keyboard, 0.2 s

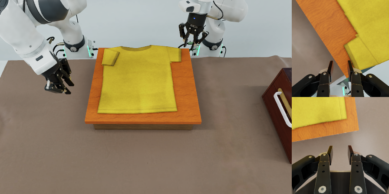R -276 630 506, 25 97 3, -17 7 -98, 34. L 209 681 803, -10 98 -18, -85 0 53, 34. Camera 870, 1 80 59, 100 -1 0

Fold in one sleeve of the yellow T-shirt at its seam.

L> a2 f5 w2 i1 q8
